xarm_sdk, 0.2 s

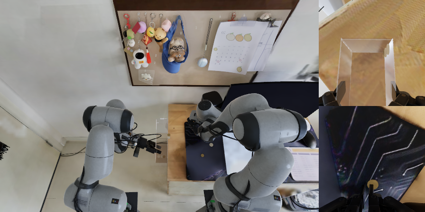R 453 -261 17, 8 -17 -98, 93 37 1, 10. L 351 40 -73, -30 -91 -29, 69 1 -72, 81. Camera -116 24 1159, 56 1 -83, -2 -100 -3
right.set_servo_cartesian([453.1, -261.4, 16.5, 179.4, 10.5, 111.7])
right.set_gripper_position(93)
left.set_servo_cartesian([351.4, 39.5, -73.0, -112.0, 38.7, 147.8])
left.set_gripper_position(772)

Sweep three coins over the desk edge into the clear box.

right.set_servo_cartesian([454.3, -235.8, 1.4, 180.0, 9.8, 109.2])
right.set_gripper_position(95)
left.set_servo_cartesian([351.1, 39.5, -73.1, -112.0, 38.7, 147.8])
left.set_gripper_position(397)
